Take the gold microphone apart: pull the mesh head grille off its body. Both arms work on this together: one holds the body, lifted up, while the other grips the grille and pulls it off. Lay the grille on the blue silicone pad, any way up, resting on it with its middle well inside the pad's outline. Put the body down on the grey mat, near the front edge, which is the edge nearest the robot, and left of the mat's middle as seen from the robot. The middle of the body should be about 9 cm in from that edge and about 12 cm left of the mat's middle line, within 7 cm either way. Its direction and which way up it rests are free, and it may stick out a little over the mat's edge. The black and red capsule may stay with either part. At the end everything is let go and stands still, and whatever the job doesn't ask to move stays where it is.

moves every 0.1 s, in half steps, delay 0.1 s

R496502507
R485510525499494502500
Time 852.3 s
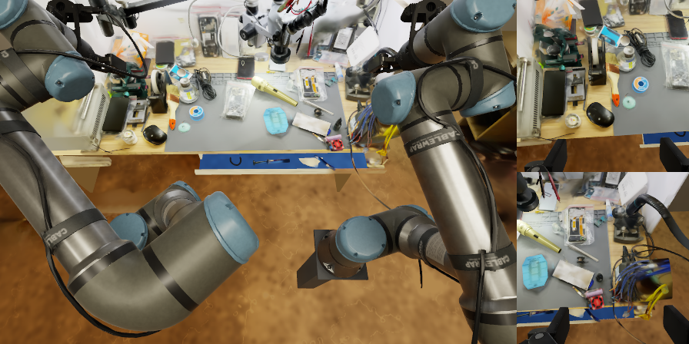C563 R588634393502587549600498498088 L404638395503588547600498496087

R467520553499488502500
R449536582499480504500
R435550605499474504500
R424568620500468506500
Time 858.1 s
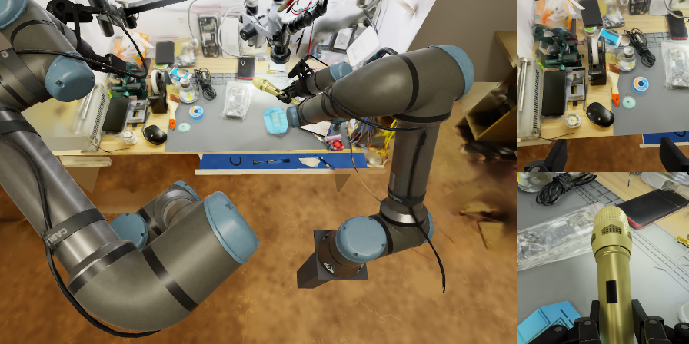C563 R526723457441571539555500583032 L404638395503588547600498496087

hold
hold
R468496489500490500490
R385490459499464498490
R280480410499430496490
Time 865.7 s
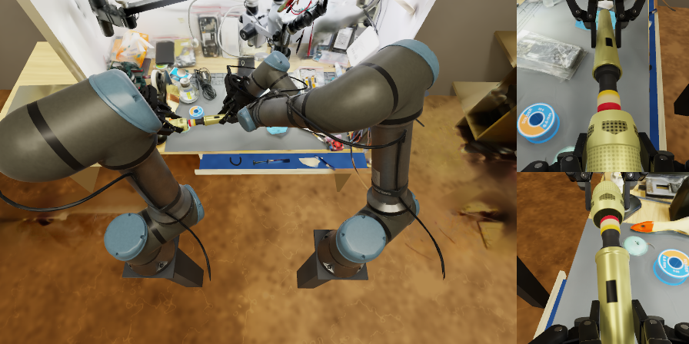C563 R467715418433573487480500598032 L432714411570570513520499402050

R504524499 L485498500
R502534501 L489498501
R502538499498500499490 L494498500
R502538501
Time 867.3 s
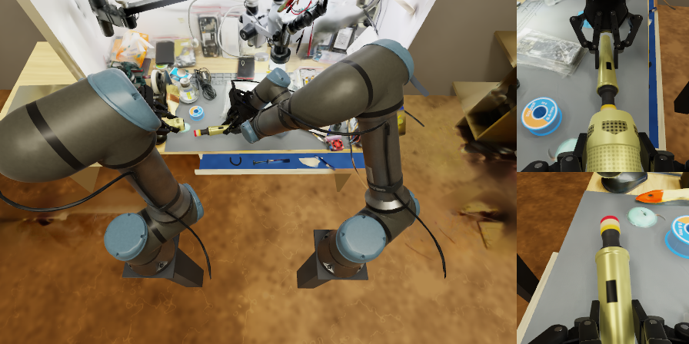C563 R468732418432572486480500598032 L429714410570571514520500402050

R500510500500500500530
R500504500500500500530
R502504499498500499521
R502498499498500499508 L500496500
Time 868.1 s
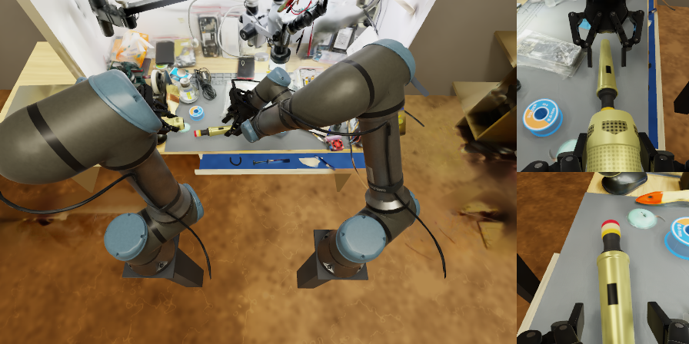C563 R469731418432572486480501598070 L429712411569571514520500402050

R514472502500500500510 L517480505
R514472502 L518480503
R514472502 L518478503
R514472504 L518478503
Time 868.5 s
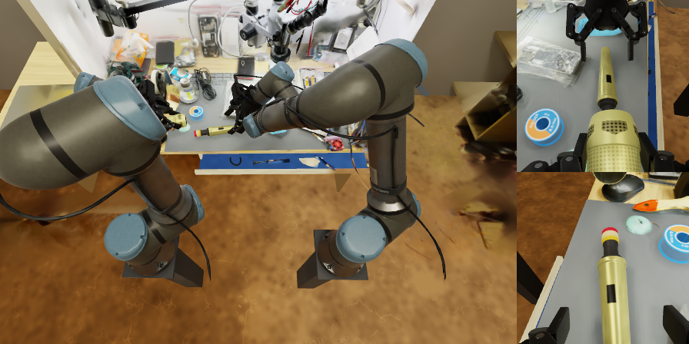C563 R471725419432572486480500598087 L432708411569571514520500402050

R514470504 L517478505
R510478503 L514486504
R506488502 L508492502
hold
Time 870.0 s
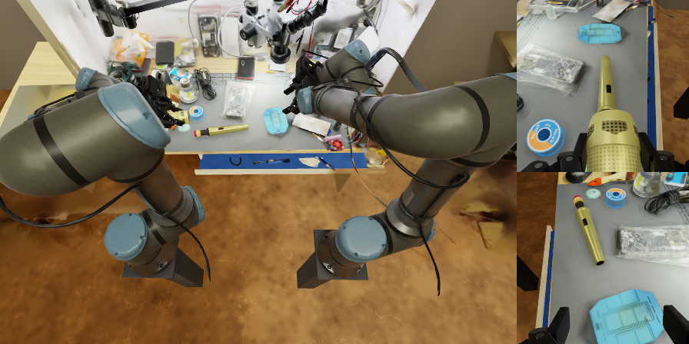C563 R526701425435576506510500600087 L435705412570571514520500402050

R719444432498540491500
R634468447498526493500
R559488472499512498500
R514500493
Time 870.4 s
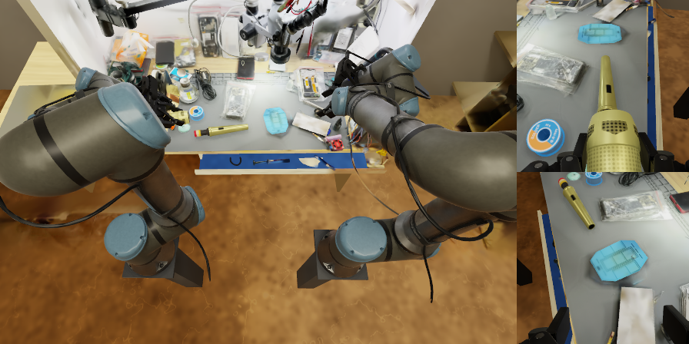C563 R556693416441579518529500596087 L435705412570571514520500402050

hold
hold
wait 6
L508502508
L532504529500506500490
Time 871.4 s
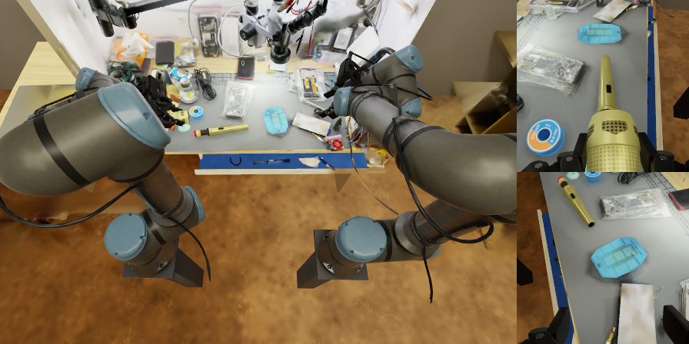C563 R557693415441579518529501596087 L435705412570571514520500402050

L569508560500512500490
L613514586501518498490
L660522597501520498490
L705530594501524496490
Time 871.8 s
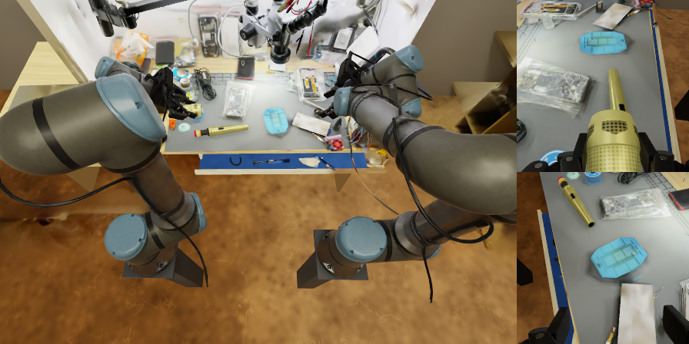C563 R557693415441579518529501596087 L449707423571570508512500401050

L740538577501526496490
L760546549500528494490
L762550519500526494490
L738548493498522491490
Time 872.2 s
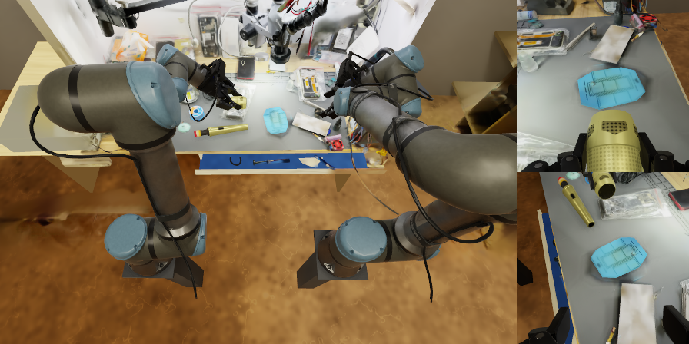C563 R557693415441579518529501596087 L493713436573568497495501400050

L692542479498518493490
L622528479497512495490
L555514488
L511504497
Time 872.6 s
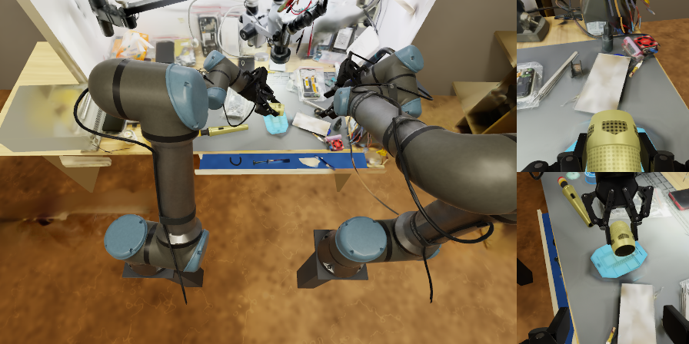C563 R557693415441579518529501596087 L525720433575565488485500401050

hold
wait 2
L500514500
L500526500
L500534500
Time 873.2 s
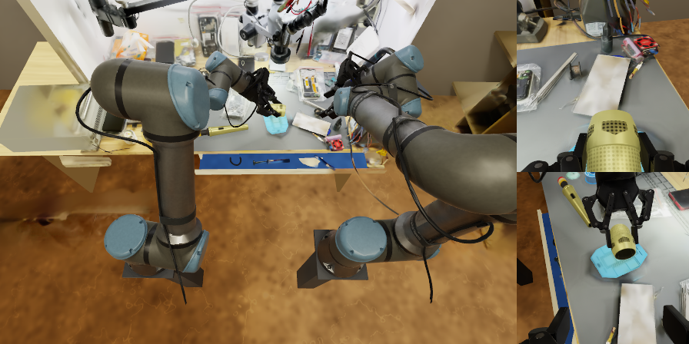C563 R557693415441579518529501596087 L525721433575565488485500401050

L499534498
L499530498
L499528498
L500520500
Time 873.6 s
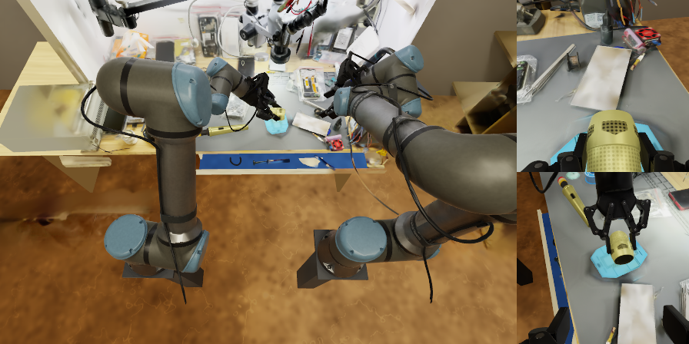C563 R557693415441579518529501596087 L525727433575565488485500401050

L500514500
L500508500
L500506500
L500506500500500500537
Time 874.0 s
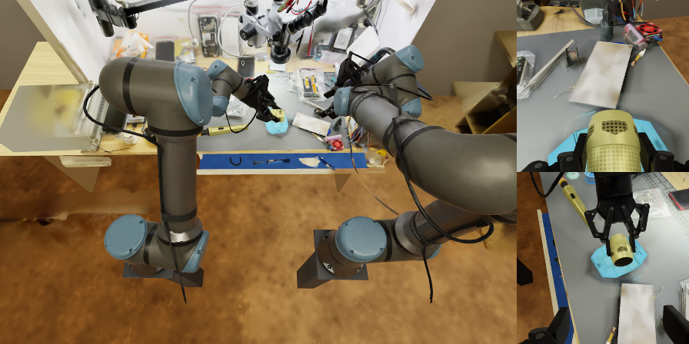C563 R557693415441579518529501596087 L525729433575565488485500401050

L500506500500500500537
L498502499500500500537
L499500498500500500530
L499494498500500500519
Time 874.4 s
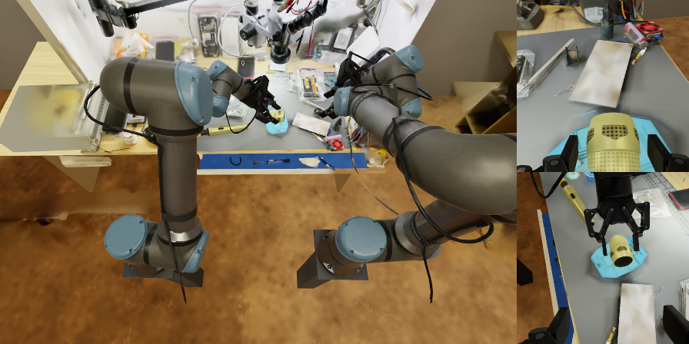C563 R557693415441579518529501596087 L525729433575565488485500401074

L501488498500498500507
L496478501
L494472500
L489466501
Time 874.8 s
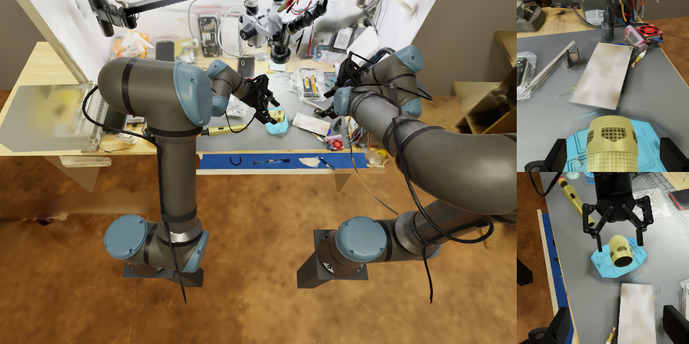C563 R557693415441579518529501596087 L525727433575565489485500401087

L489466501
L489466503
L489466503
L489466503
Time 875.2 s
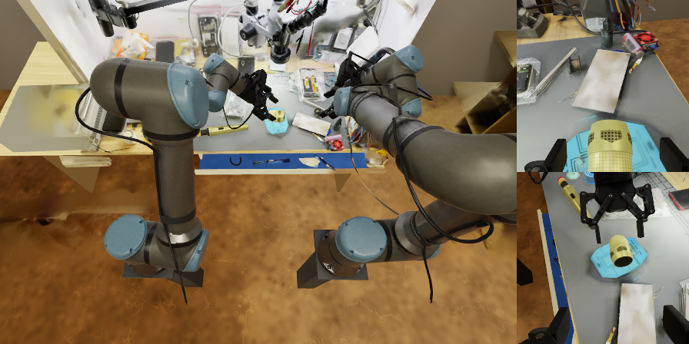C563 R557693415441579518529501596087 L523722433575565489485500401087

L489466503
L489466503
L489466503
L489466503
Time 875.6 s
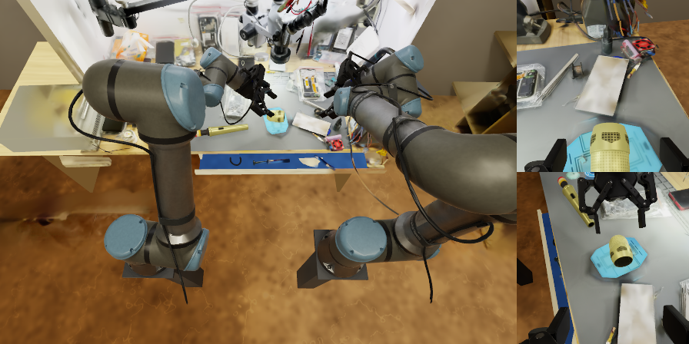C563 R557693415441579518529501596087 L521716434575565489485500401087

L489468503
L493478502
L498490501
hold
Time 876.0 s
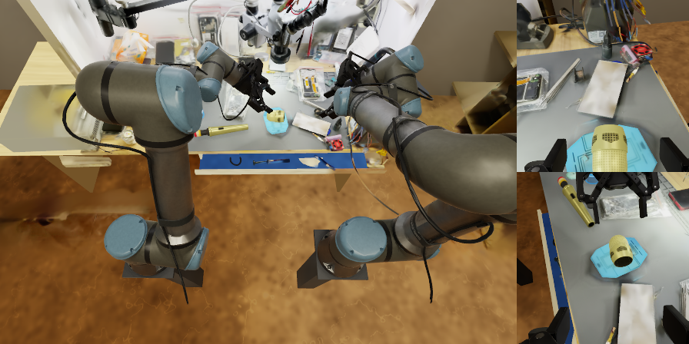C563 R557693415441579518529501596087 L520711434575565489485500401087

hold
hold
hold
hold
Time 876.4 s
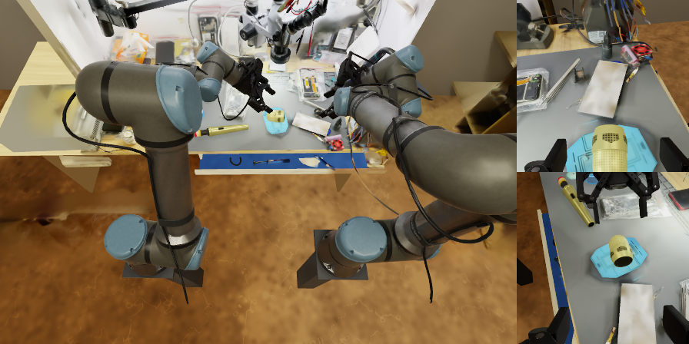C563 R557693415441579518529501596087 L520711434575565489485500401087

hold
hold
hold
hold
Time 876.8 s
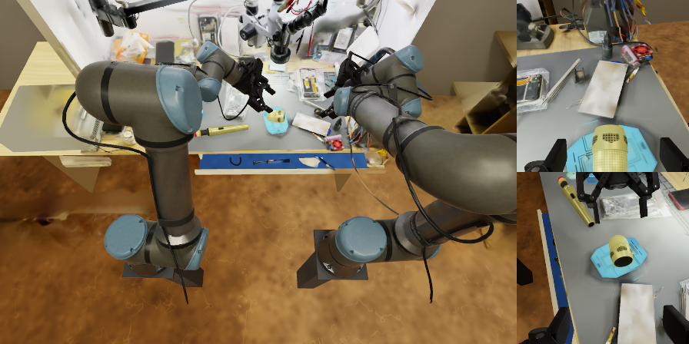C563 R557693415441579518529501596087 L520711434575565489485500401087

hold
hold
hold
hold
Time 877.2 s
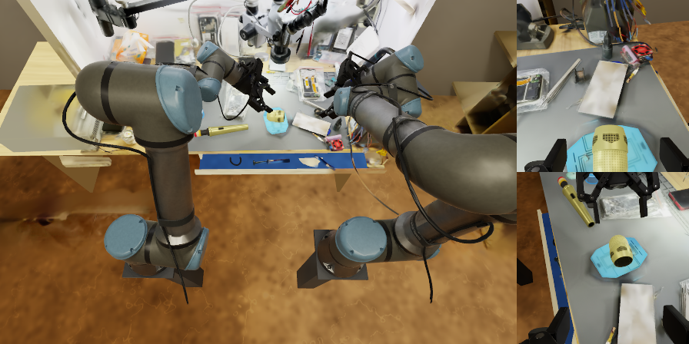C563 R557693415441579518529501596087 L520711434575565489485500401087

done
